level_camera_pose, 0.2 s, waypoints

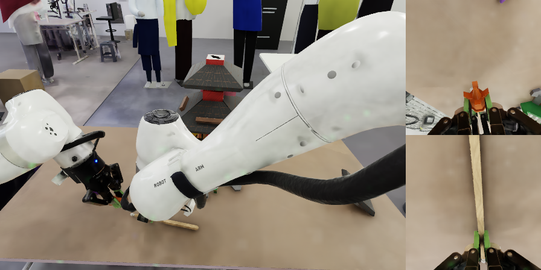R -139 557 386, -19 98 2, -19 -2 -98, 8. L -225 519 411, 44 90 -7, 23 -4 97, 24. Camera 577, 1 57 82, 100 -2 0
R465639346481598502481498402008 L444630353544590493523496597024

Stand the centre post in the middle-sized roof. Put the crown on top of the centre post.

R465639347482598502481498402000 L446623357545589496532488594000
